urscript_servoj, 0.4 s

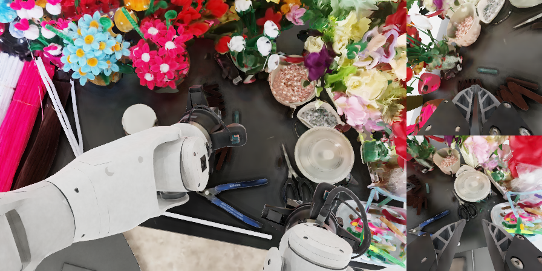R joints -118 -95 84 -95 9 36 -19, 268 -163 83, 47 -9 -88, -17 -98 0, 35. L joints 70 -81 -25 -48 11 25 1, 416 17 31, 55 -19 -81, -82 -28 -50, 0. Camera 108 -21 1059, 25 5 -97, 18 -98 0
servoj([-2.0511, -1.6588, 1.4657, -1.6592, 0.1554, 0.6336, -0.3302]) # right
rq_move(147) # right
servoj([1.2142, -1.4215, -0.4318, -0.8368, 0.1962, 0.4318, 0.0202]) # left
rq_move(255) # left

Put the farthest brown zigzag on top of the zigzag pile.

rq_move(145) # right
servoj([1.2920, -1.5368, -0.6984, -0.8101, -0.0177, 0.4594, 0.1869]) # left
